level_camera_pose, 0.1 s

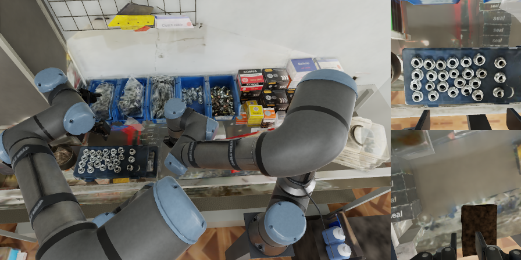R -73 925 489, 0 100 0, 99 0 -17, 26. L -382 746 442, 0 100 0, 100 0 3, 87. Camera 964, -1 84 54, 100 1 0
R482731372500600500599500483026 L404686360500600500600500503087

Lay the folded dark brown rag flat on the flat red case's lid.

R482732372500600500599500483026 L404686361500600500600500503087
